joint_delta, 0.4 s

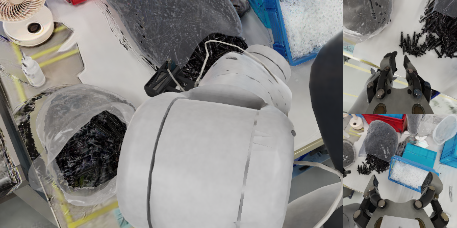R joints -60 -23 102 -123 -14 12 80, 450 -333 259, 75 24 -62, 31 -95 1, 121. L joints 114 107 -130 -103 -151 39 10, 374 8 84, 31 15 -94, 45 -89 1, 16. Camera 91 210 843, 38 -20 -90, -47 -88 0

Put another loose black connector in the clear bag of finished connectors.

L576496490527501501565501
